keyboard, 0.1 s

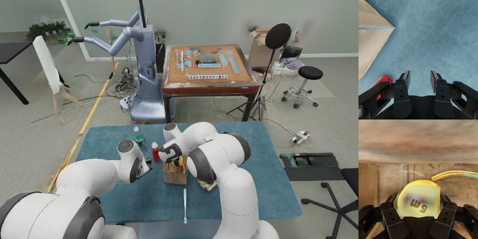R -40 1051 636, 10 99 -3, -6 -2 -100, 65. L -235 945 502, 4 99 16, -81 13 -58, 35. Camera 1086, -2 72 69, 100 3 0

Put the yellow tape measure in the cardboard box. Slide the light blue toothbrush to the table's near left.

R> w1 x40 L> r2 w1
